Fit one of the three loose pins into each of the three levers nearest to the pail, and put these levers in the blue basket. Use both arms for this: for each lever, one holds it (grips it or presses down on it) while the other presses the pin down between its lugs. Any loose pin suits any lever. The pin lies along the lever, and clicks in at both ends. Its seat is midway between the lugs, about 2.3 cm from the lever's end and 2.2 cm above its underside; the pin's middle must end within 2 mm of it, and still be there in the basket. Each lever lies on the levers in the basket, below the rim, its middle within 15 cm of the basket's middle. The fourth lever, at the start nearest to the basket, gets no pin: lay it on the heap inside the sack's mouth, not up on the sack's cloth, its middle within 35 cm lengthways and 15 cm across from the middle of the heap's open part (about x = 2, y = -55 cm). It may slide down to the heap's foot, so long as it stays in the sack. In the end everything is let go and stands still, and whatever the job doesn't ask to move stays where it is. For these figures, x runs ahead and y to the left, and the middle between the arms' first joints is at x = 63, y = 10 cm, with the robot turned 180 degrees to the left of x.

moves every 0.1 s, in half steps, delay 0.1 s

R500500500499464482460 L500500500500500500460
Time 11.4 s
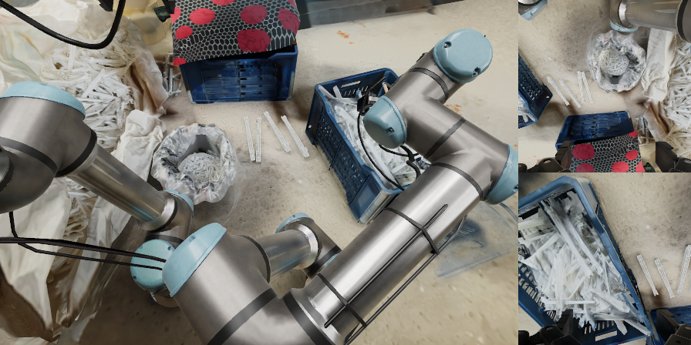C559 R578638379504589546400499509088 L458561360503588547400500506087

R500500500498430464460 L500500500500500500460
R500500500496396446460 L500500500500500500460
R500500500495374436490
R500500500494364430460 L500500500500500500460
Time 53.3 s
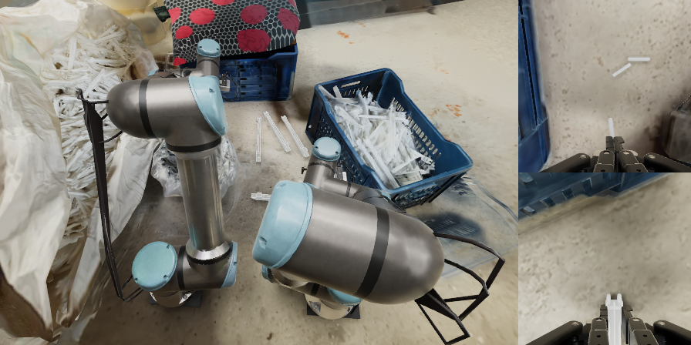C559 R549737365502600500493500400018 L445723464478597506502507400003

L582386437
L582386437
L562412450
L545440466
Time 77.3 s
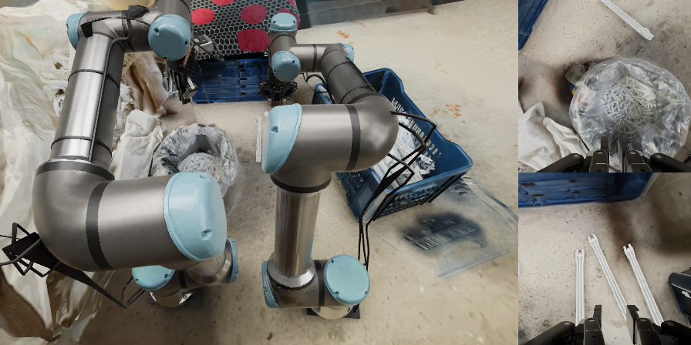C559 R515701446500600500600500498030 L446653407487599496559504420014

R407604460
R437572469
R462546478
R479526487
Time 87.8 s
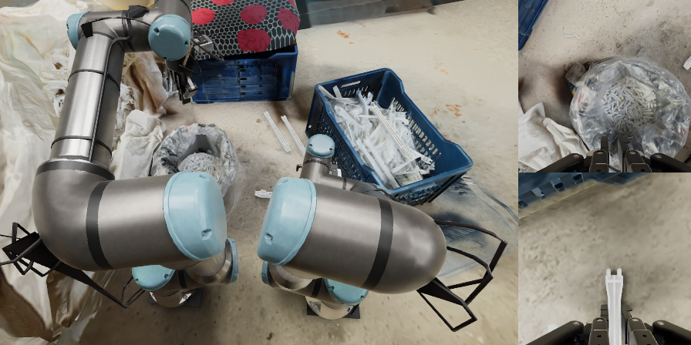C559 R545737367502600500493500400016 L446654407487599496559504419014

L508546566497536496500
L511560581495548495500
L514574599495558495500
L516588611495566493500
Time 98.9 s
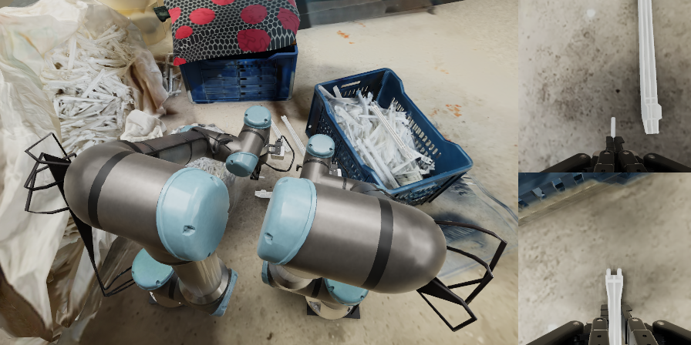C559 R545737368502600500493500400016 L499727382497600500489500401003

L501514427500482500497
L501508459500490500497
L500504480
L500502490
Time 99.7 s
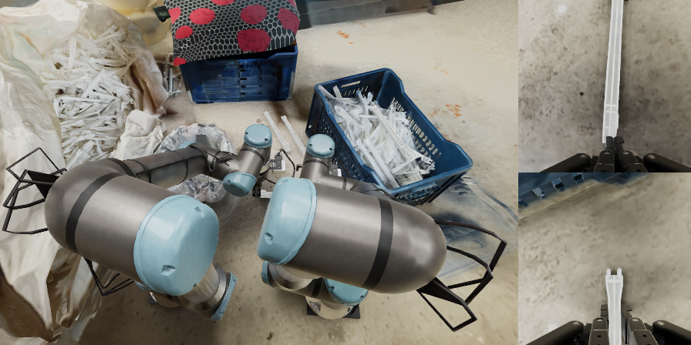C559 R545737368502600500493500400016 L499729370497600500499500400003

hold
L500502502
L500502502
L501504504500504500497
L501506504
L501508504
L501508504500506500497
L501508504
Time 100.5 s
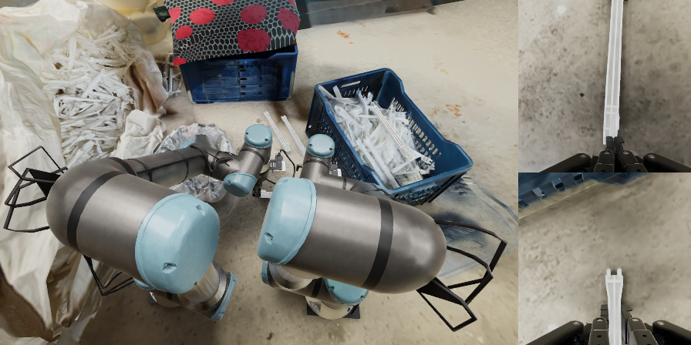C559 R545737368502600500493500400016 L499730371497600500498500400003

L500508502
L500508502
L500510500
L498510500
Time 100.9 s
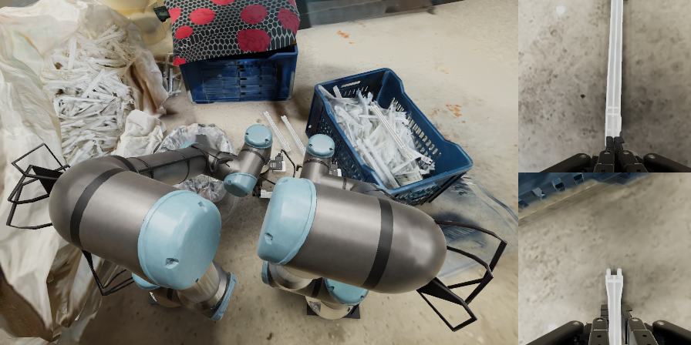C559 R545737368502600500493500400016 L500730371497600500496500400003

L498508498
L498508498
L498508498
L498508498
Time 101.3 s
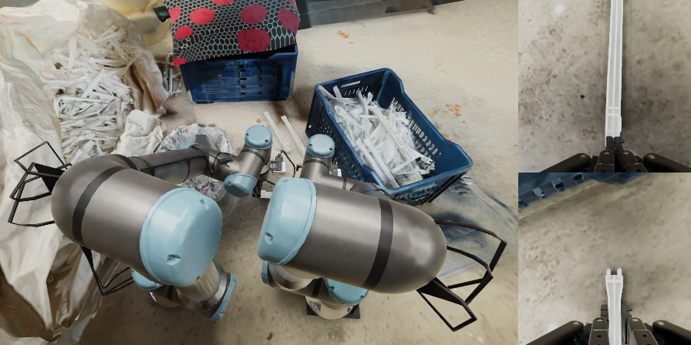C559 R545737368502600500493500400016 L500731371497600500496500400003

L500510500
L500510500
L500510500
L500510500
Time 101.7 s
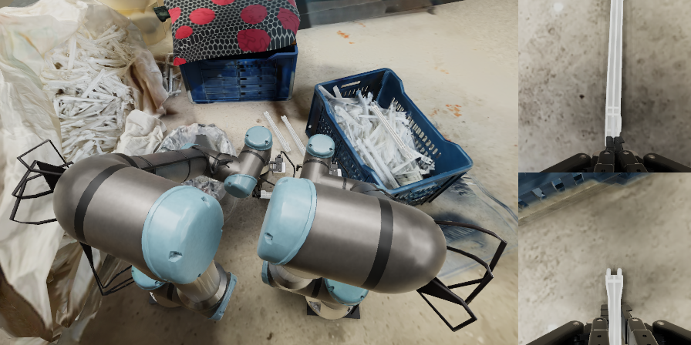C559 R545737368502600500493500400016 L500732371497600500496500400003

L500508500
L500508500
L500500500
L500500500
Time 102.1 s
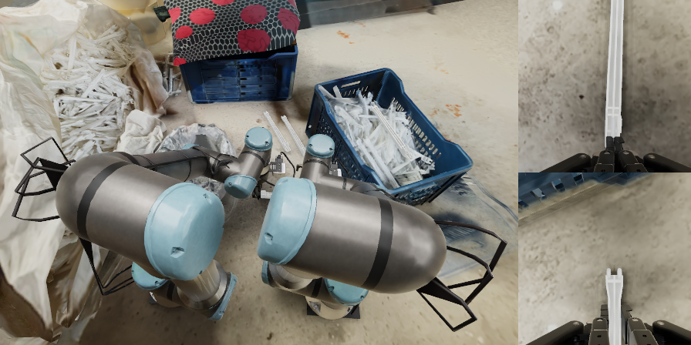C559 R545737368503600500493500400016 L499733371497600500496500400003

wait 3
L500498498
L500496498500500500514
L500496500500500500511
L500496500500500500511
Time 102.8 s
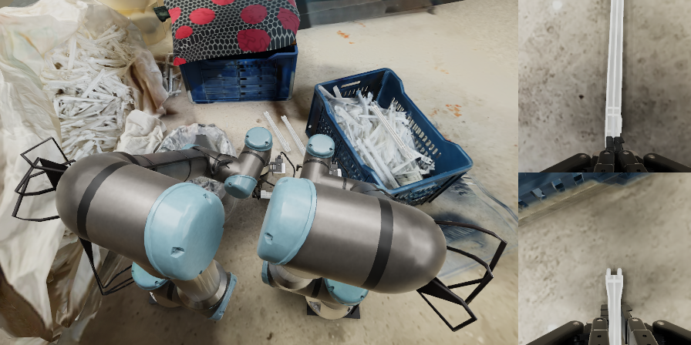C559 R545737368503600500493500400016 L499733371497600500496500400003

L500494500500500500511
L500482500
L500468500
L500470500
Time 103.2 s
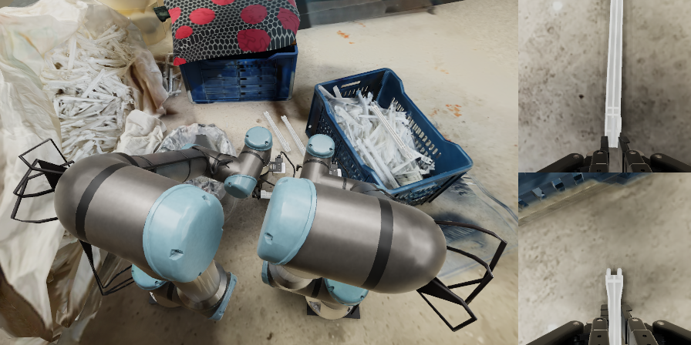C559 R545737368502600500493500400016 L499732371497600500496500400014

L500476500
L500484500
L500492500
hold
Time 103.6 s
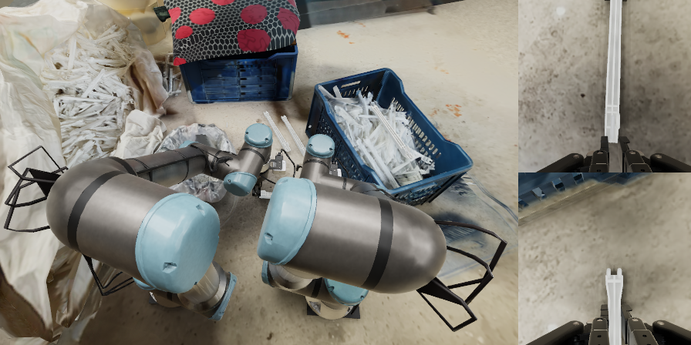C559 R545737368502600500493500400016 L499729371497600500496500400014

hold
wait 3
L500504500
L500506500500502500500
L500508500
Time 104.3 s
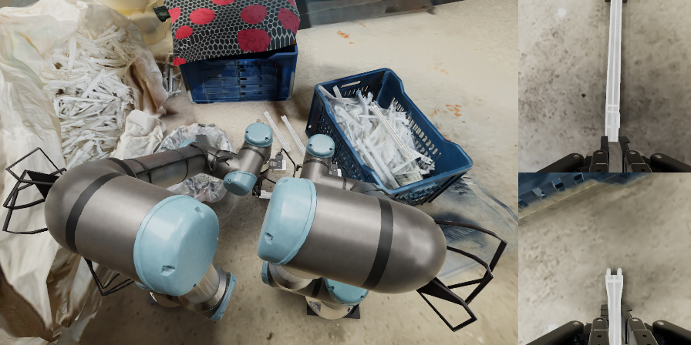C559 R545737368502600500493500400016 L500728371497600500496500400014

L500510500
L500510500498504500500
L500508502
L500508502500504500500
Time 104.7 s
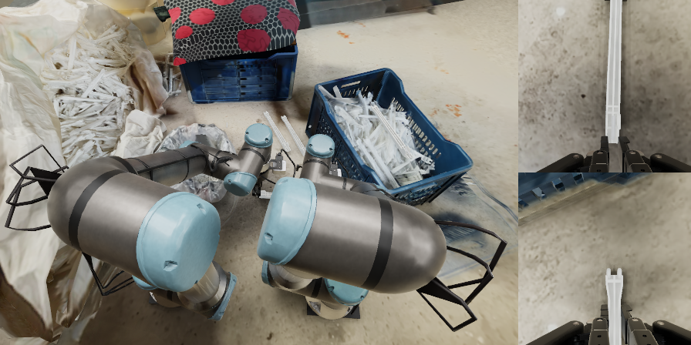C559 R545737368502600500493500400016 L500730371497600500495500400014

L500506502
L500506502500504500500
L500506500
L498506500
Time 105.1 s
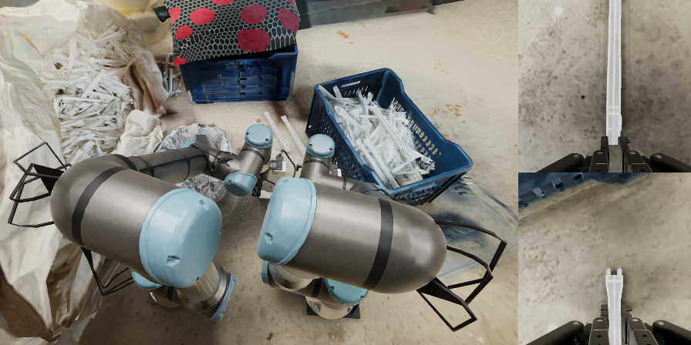C559 R545737368502600500493500400016 L500730372497600500493500400014

L498506500
L500506500
L500506500
hold
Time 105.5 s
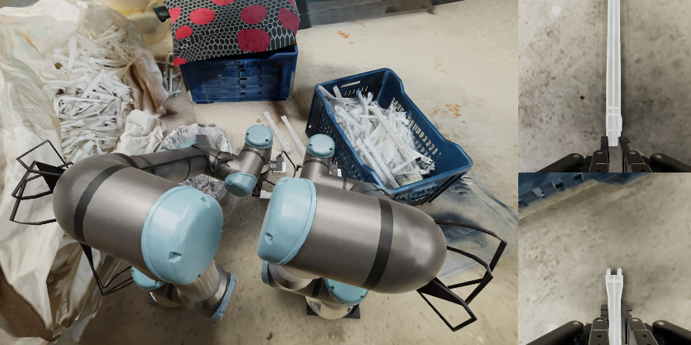C559 R545737368502600500493500400016 L500731372497600500492500400014

hold
hold
hold
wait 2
L498498500500500500486
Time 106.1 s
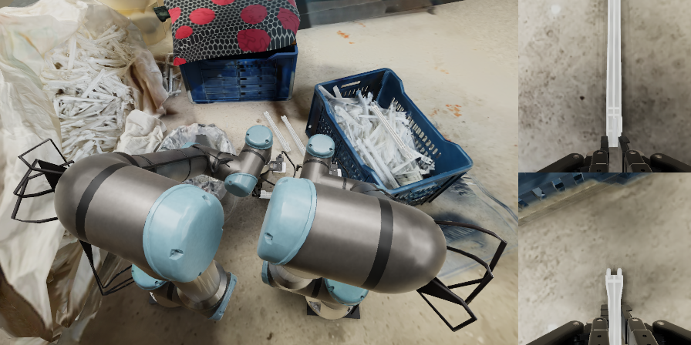C559 R545737368502600500493500400016 L500732372497600500492500400014

L498498500500500500486
L498498500500500500486
L500498500
L500500500
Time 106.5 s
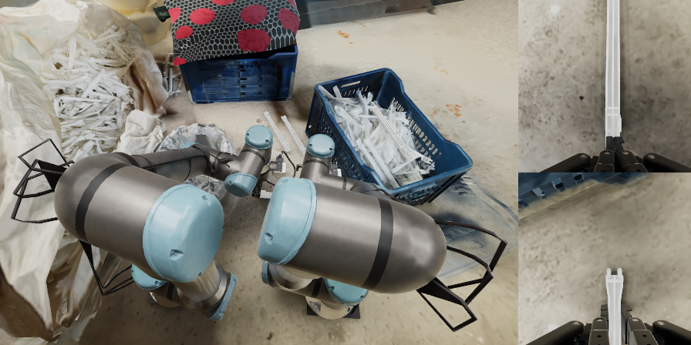C559 R545737368502600500493500400016 L500732372497600500492500400003

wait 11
L500502500
L500504500
L500504500
L500506500
L500506500
L500506500
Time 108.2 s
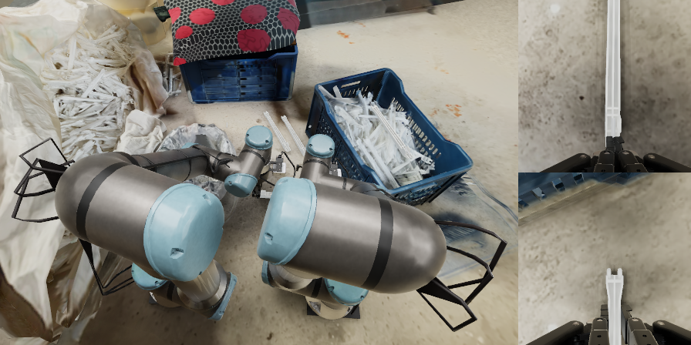C559 R545737368502600500493500400016 L500732372497600500492500400003

L500506500
L500506500
L500506500
L500506500
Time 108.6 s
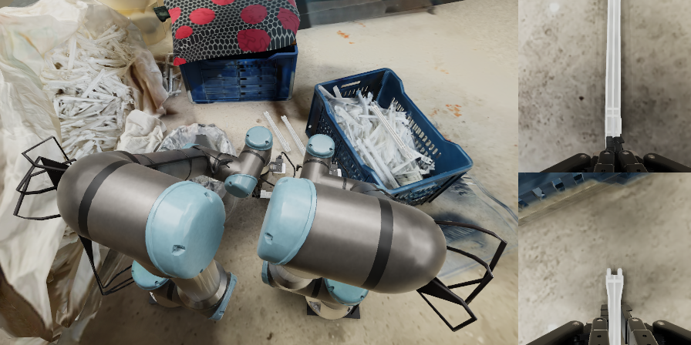C559 R545737368502600500493500400016 L500733372497600500492500400003

L500506500
L500506500
L500506500
L500506500
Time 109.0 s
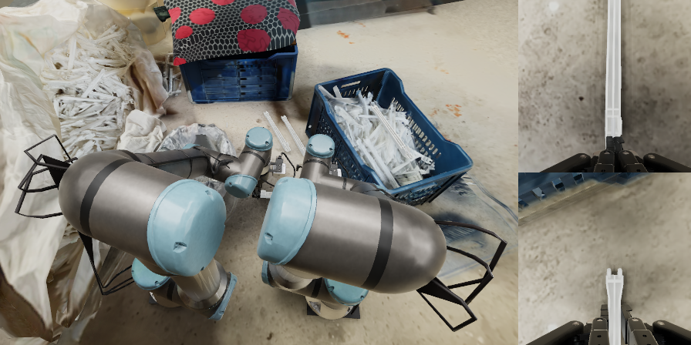C559 R545737368502600500493500400016 L500734372497600500492500400003

L500500500
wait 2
L500496498
L500494498
L499492496
L499494496
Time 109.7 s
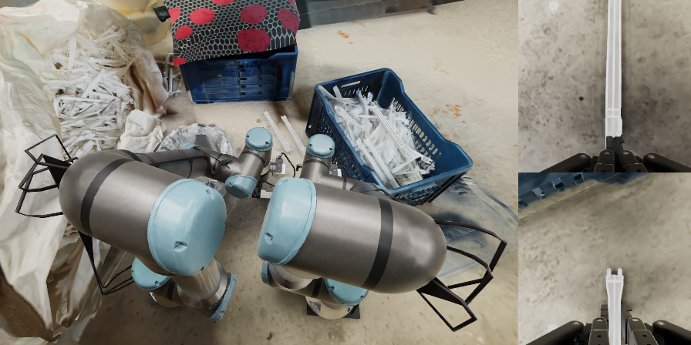C559 R545737368502600500493500400016 L500734372497600500492500400003

L499494496
L500494498
L500494498500500500514
L500494498500500500511
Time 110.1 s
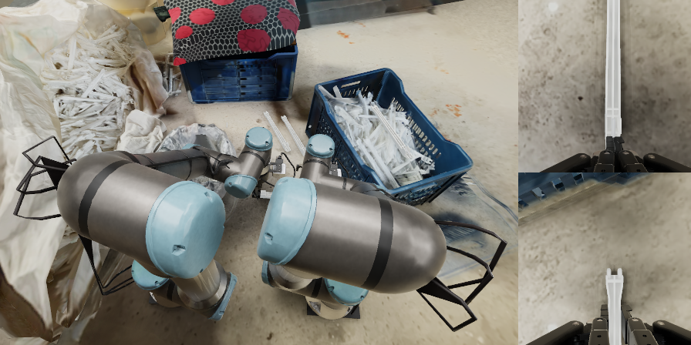C559 R545737368502600500493500400016 L500733371497600500493500400003

L500494500500500500511
L500494500500500500511
L500480500
L500466502
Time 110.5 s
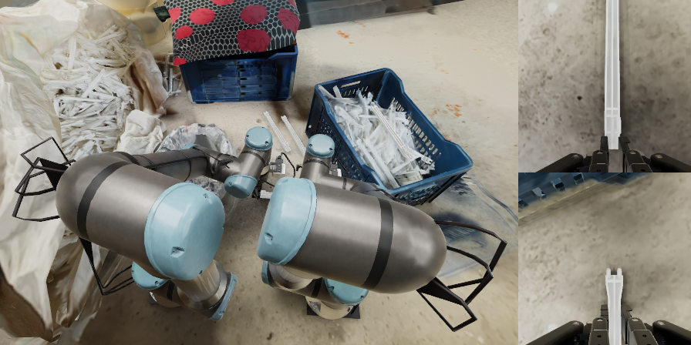C559 R545737368502600500493500400016 L500733371497600500493500400014

L500468500
L500476500
L500484500
L500492500
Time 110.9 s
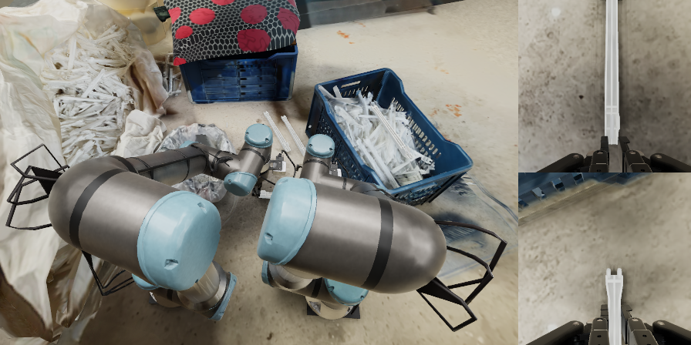C559 R545737368502600500493500400016 L500729371497600500493500400014

L500496502
L500498502
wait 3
R499474508 L494470511
R499446514 L487440521
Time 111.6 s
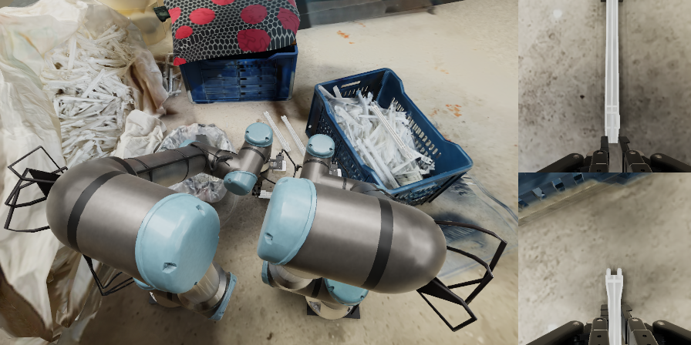C559 R545737368502600500493500400016 L500729371497600500493500400014

R499420539500486500490 L482412534
R498402559500472498490 L477392541
R498392578502458498490 L474382545
R497390588502450498490 L472378550
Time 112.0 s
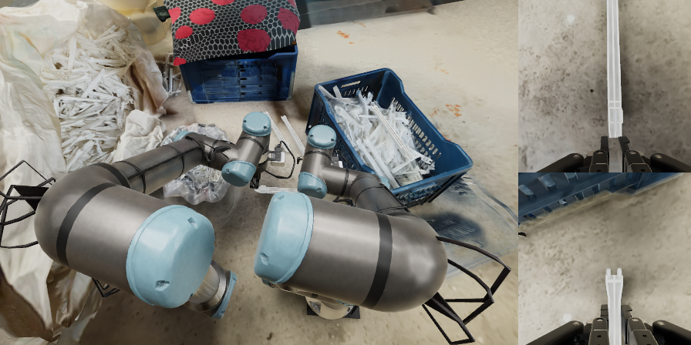C559 R545729371503600500497500400016 L498720375497600500493500400014

R497388594502444498490 L468376550
R497388598502442500490 L465374553500502500500
R498386600502440500490 L445374557500518500500
R496384602502440500490 L425374560500534500500
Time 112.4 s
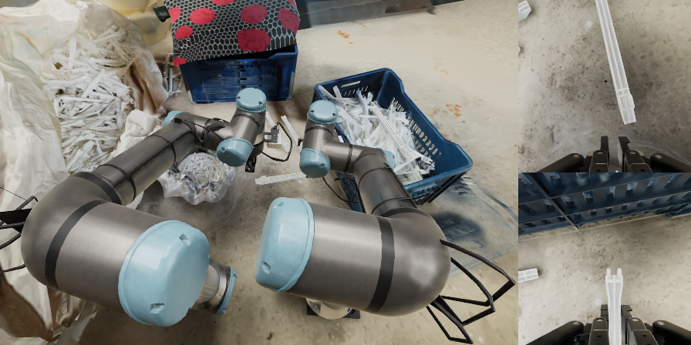C559 R545715382503600501519501402016 L494705381497600500492500400014

R496386602502440500490 L408376563500548500500
R496386602502440498490 L396378565500556500500
R496388600502440498490 L388378567500562500500
R496388600502440498490 L384378567500564500500
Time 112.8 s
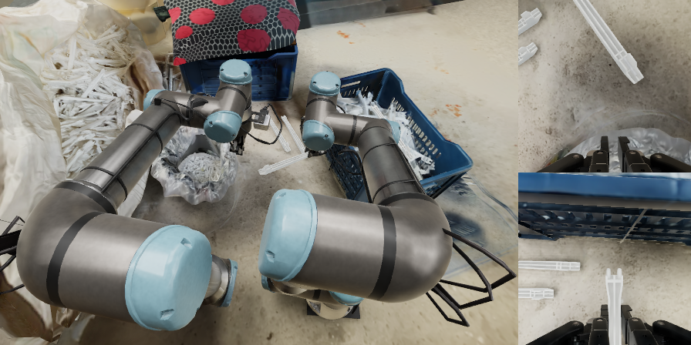C559 R545702395503600503543501410016 L484690389497600500475500403014

R495388598502442498490 L382376568500566500500
R497416576500456500490 L410406551500550500500
R497416576500456500490 L408406551500550500500
R496412578500454500490 L406404553500552500500
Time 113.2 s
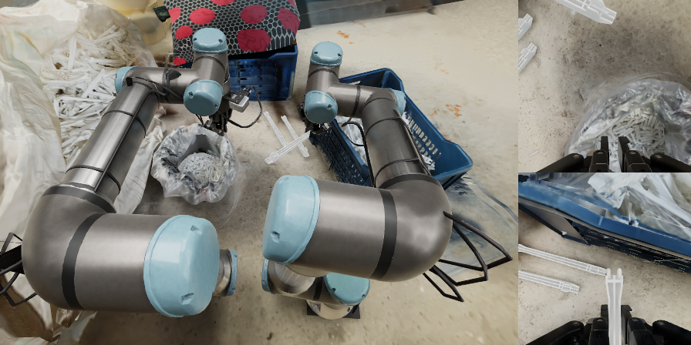C559 R544689406503600504563501422016 L471676397497600501451500413014

R495402588502448500490 L397394559500556500500
R497394594502444500490 L388386567500562500500
R497392598502442500490 L382380570500564500500
R497418576502454500490 L410408553500550500500
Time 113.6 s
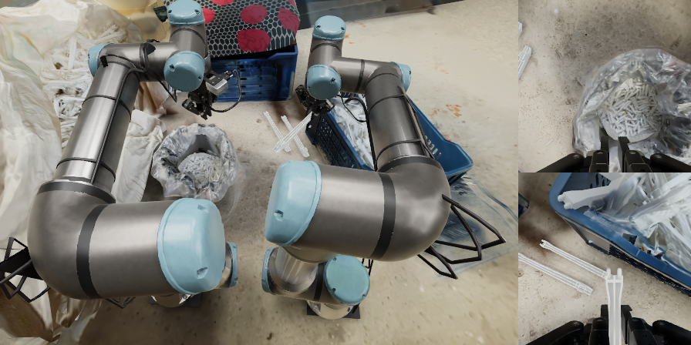C559 R544678416502600506577502436016 L459663404498600502433500426014

R497444551500468500490 L437438536500534500500
R497468529500482500490 L465466520500520500500
R499484514500492500490 L481484509500510500500
R497492507 L491494506
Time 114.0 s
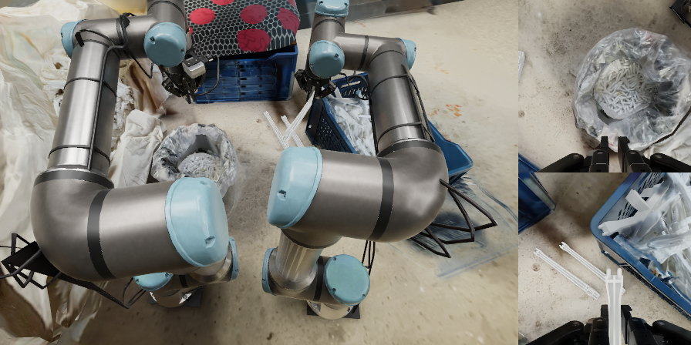C559 R544670424502600506586502449016 L451654409498600503421500438014

R498496502 L496498503
hold
hold
hold
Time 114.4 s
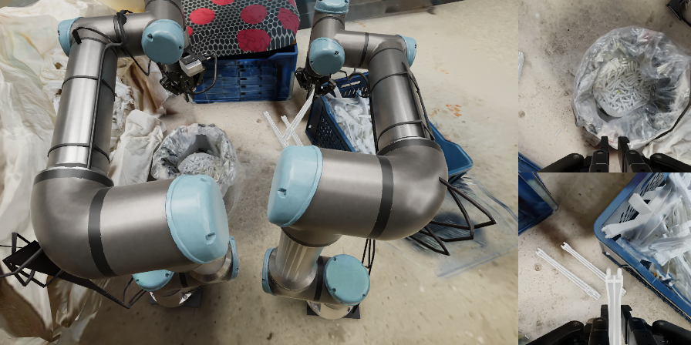C559 R544669424502600506587502450016 L450653409498600503420500440014

R502502500500498500490
R512502500500494500490
R527500501500488500490
R545500502500482500490
R565498503500476500490
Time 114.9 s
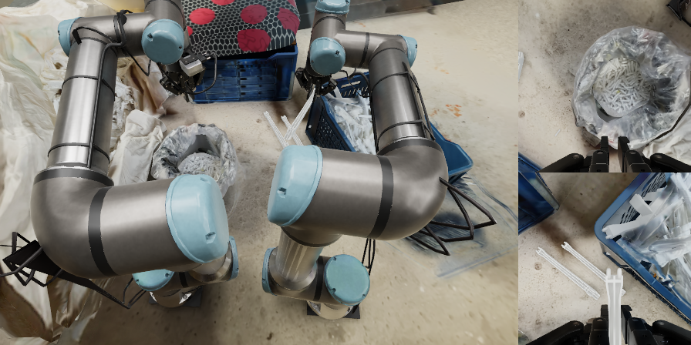C559 R545669424501600506588502452016 L450653409498600502421500439014

R582496502500468500490
R598494501500462500490
R611492498500456500490
R623490496500452500490
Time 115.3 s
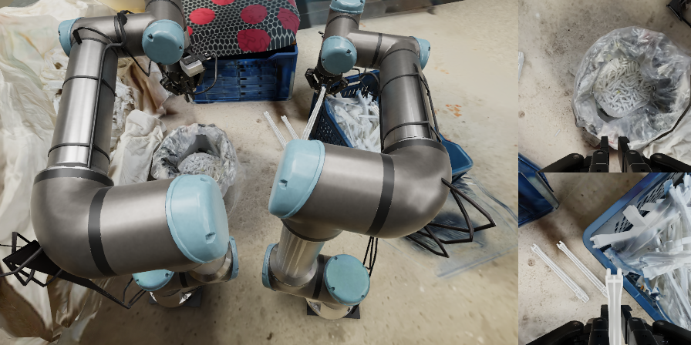C559 R554669425501600506593502464016 L450654409498600502421500439014

R633490492500448498490
R638490488502446498490
R641490483502444498490
R640490479502444500490
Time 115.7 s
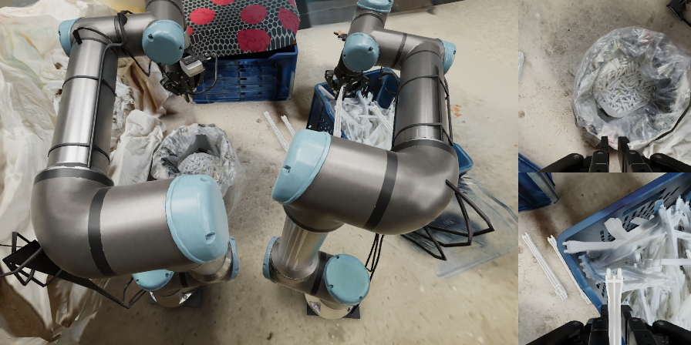C559 R569668424500600506599501484016 L450654409498600502421500439014

R638488475502446500490
R633488472504446499490
R627490471504450499490
R616490469504454499490
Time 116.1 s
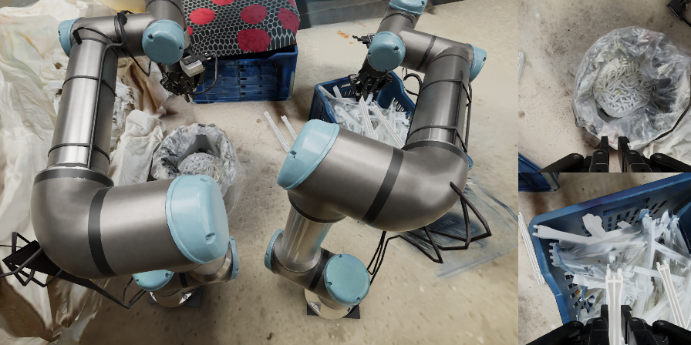C559 R585667421498600507600501507016 L450654409498600502421500439014

R605490471504458499490
R588492472504464497490
R571492477504470497490
R552494483502480498490
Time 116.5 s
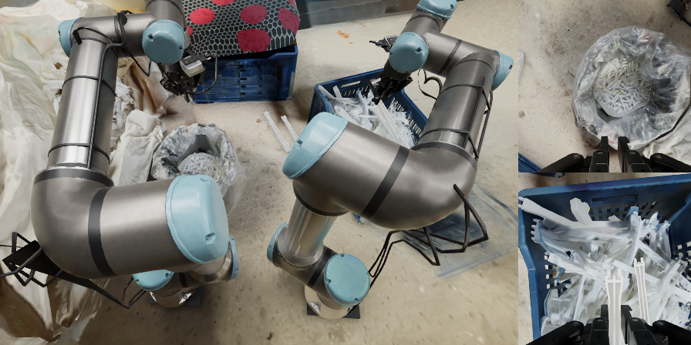C559 R598666418497600508597501525016 L450654409498600502420500439014

R534496488502486500490
R521496492500494500490
R511498496
R508498497
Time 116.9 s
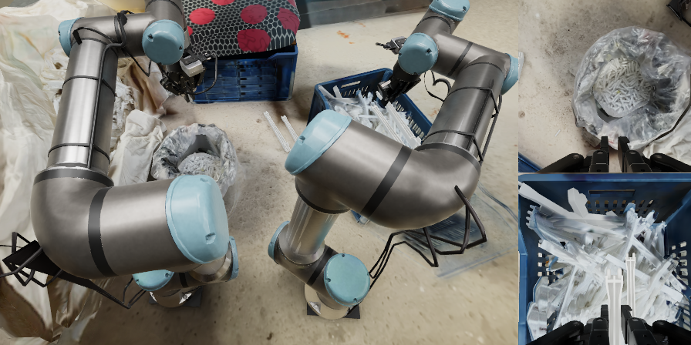C559 R602666416497600508595500532016 L450654409498600502420500439014

R504498499
R504500499
hold
R504532501
R505600503
R502668502
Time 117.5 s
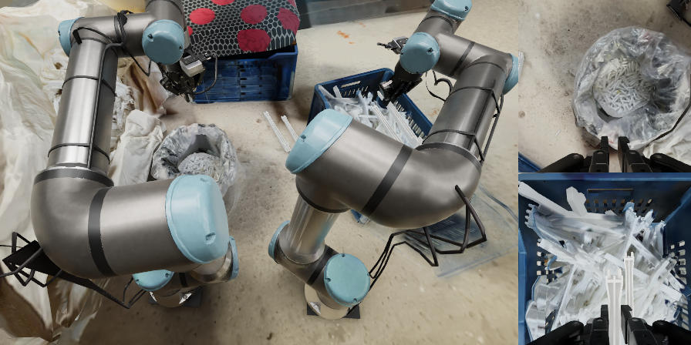C559 R603666416497600508595500532016 L450654409498600502420500439014

R498686498
R495650495
R495602495
R495556495
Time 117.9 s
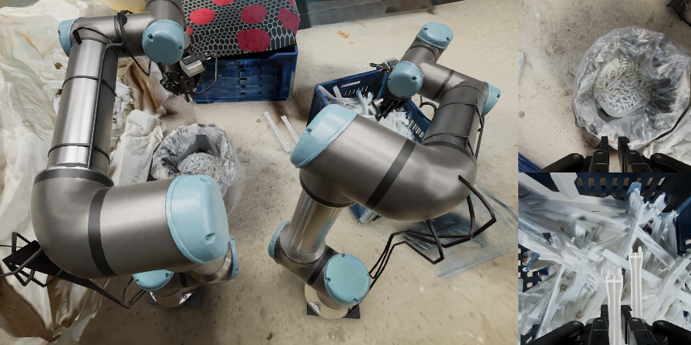C559 R604685417497600508595500532016 L450654409498600502420500439014

R497530496
R498514498
R498508498
R498504498
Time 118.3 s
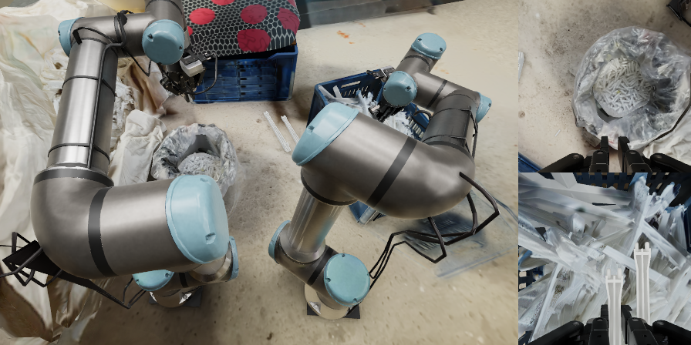C559 R603690416497600508595500532016 L450654409498600502420500439014

hold
hold
hold
R500500500
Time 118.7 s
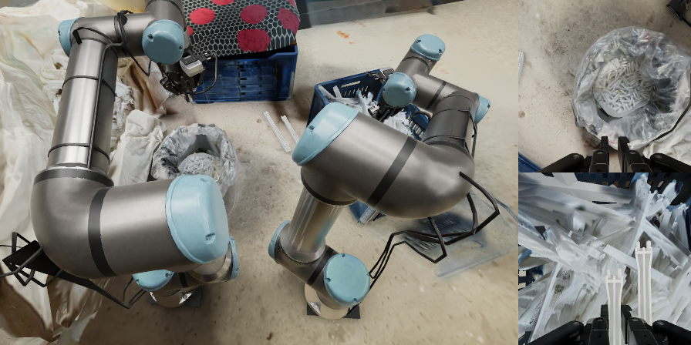C559 R603691416497600508595500532016 L450654409498600502421500439014

R500502500
R500504500
R500504500
R500506502
R500508502
R500508502
R500510500
R500510500
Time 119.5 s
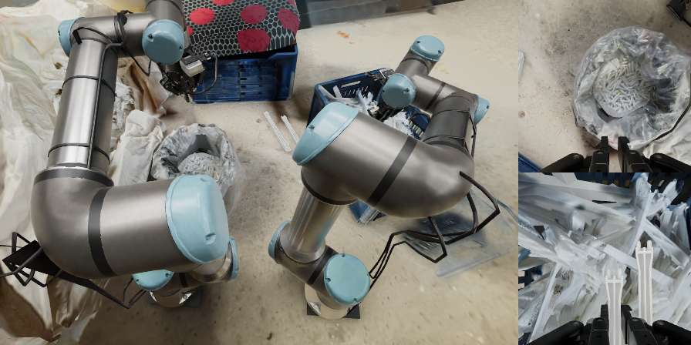C559 R603691416497600508595500532016 L450654409498600502421500439014

R500510500
R500510500
R500508500
R500508500
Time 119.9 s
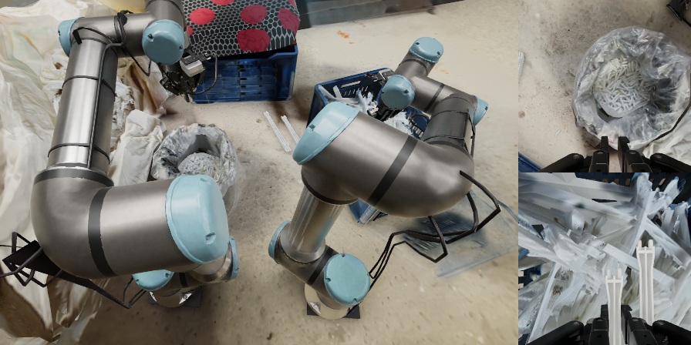C559 R603693416497600508595500532016 L450654409498600502421500439014

R500508500
R500510500
R500510500
R500510502
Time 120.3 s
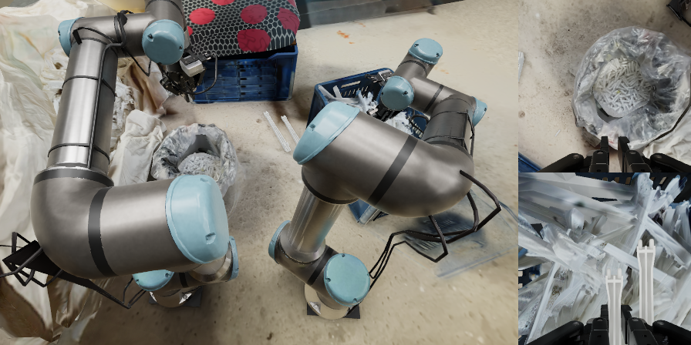C559 R603693416497600508595500532016 L450654409498600502421500439014

R500500500
hold
hold
R498496498
